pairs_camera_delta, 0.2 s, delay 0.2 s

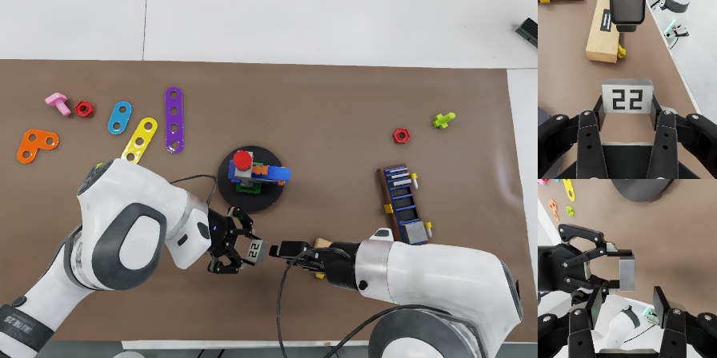R 28 155 539, -75 8 66, 61 48 64, 58. L -36 160 593, 61 48 63, -27 87 -41, 51. Camera 765, 2 -16 -99

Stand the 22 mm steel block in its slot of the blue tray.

R: position x=-15 y=-1 z=+6 rotation rx=+0.0 ry=+0.5 rz=+0.3 grip=-1 | L: position x=+0 y=+0 z=+0 grip=-40
